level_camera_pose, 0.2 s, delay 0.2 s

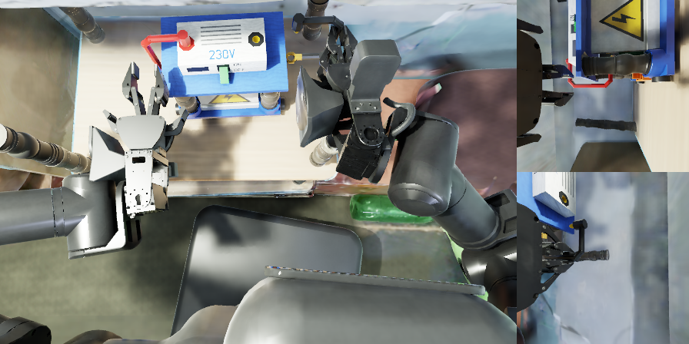R 133 508 307, -4 25 97, 100 0 4, 10. L -190 528 253, -5 -2 100, -100 -3 -5, 31. Camera 730, 0 99 16, 100 0 0
R533627327496525597600500504010 L453632313495498600400497495031

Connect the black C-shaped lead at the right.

R524627327496524597600501504000 L453632313495498600400497495032
